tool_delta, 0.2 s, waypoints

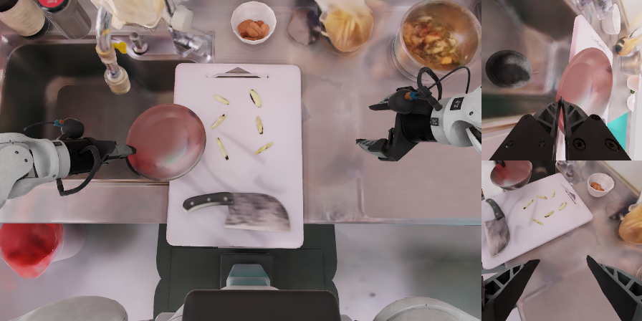R 249 681 222, -45 86 24, 48 1 88, 82. L -260 784 195, 59 76 28, 76 -64 13, 3. Camera 861, -1 98 21, 100 1 0

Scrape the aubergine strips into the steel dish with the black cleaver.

R503500504501499499500 L503485495501500503497
